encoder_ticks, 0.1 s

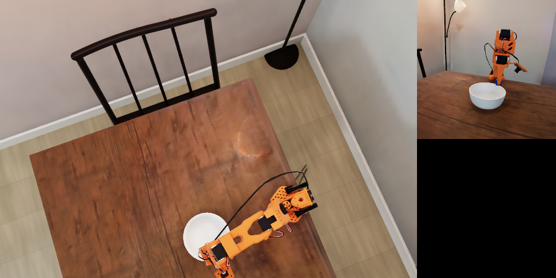R joints -10 22 -29 90 1, 253 40 101, 11 0 -99, -99 -12 -11, 18. Camera 229 -25 1198, -8 -20 -98, -93 36 0
1936,2300,1716,3070,2061,18

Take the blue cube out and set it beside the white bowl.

1884,2327,1698,3066,2063,5
